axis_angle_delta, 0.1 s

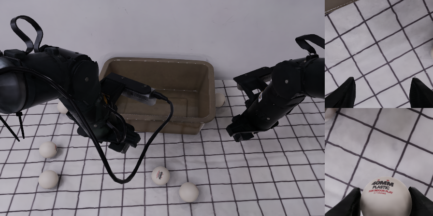R 399 -154 66, 25 12 -96, 44 -90 1, 39. L 338 130 117, 21 -10 -97, -46 -89 -1, 48. Camera 18 23 549, 69 2 -73, 0 -100 -2

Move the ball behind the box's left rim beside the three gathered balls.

right rotation: -0.77 0.54 -0.35 0.1; gripper: 3.6
left position: 4.4 6.4 1.4; rotation: -0.07 -0.19 0.98 9.2; gripper: 5.3
